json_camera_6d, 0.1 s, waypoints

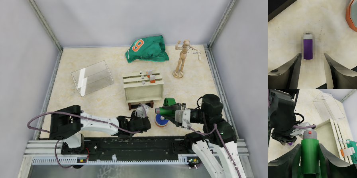R 132 100 716, -96 -5 28, 4 -100 -4, 32. L 35 195 946, 37 -19 91, 87 40 -27, 40. Camera 952, -3 -50 -87
{"right": {"position": [0.132, 0.100, 0.716], "rotation": [-0.278, 0.030, -0.960, 0.041, -0.998, -0.043], "gripper": 0.032}, "left": {"position": [0.035, 0.195, 0.946], "rotation": [0.311, -0.896, -0.318, 0.874, 0.401, -0.274], "gripper": 0.040}}

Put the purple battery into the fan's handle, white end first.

{"right": {"position": [0.132, 0.100, 0.717], "rotation": [-0.277, 0.028, -0.960, 0.040, -0.998, -0.040], "gripper": 0.000}, "left": {"position": [0.027, 0.203, 0.960], "rotation": [0.326, -0.895, -0.303, 0.875, 0.407, -0.263], "gripper": 0.040}}
